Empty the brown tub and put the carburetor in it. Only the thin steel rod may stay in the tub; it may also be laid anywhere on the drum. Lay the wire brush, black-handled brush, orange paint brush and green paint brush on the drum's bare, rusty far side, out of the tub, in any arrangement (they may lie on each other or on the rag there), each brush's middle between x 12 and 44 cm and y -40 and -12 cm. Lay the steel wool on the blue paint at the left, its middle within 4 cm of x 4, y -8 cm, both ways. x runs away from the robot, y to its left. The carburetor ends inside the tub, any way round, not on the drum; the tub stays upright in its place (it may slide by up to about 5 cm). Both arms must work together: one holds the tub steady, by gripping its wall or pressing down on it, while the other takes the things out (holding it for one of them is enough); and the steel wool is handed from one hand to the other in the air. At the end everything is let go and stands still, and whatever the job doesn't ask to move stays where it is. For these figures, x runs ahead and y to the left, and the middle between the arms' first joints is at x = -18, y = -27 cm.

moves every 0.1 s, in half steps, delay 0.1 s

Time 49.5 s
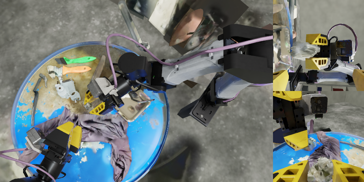C576 R469647271418518445445502583027 L464641259544505590500400505082

R499464486495494512500 L508498497
R499468486496494510500 L505498497
R499474489498496509500 L501496499
R500480494498498506500
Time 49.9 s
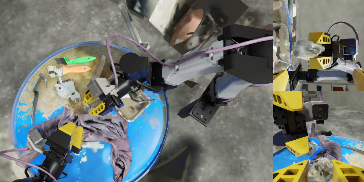C576 R469644270419514444443502582026 L465641258545504589500400505082

R499484499
R499488501
R499490501
R499492501
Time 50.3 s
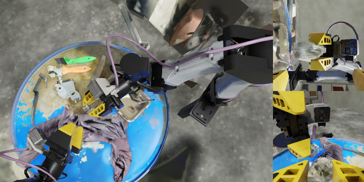C576 R469643269419512443443503582026 L465640258545504589501400504082

R499492501
R499492501
R499492501
R499494501
R499496501
hold
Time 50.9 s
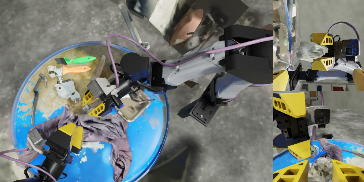C576 R469642269419512443443502582026 L465640258545504589500400504082

hold
hold
L508508515
L517516532
L527522554
